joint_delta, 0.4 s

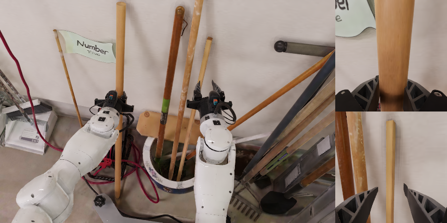R joints -70 -97 90 -74 -5 19 9, 670 -111 858, 96 18 -24, 16 -98 -9, 44. L joints 47 -73 -33 -33 -55 1 12, 684 213 699, 87 -1 -49, -4 -100 -6, 25. Camera 100 -62 1784, 44 7 -90, 15 -99 0

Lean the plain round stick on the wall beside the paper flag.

R500500500500500500500499 L496490501521502490491475
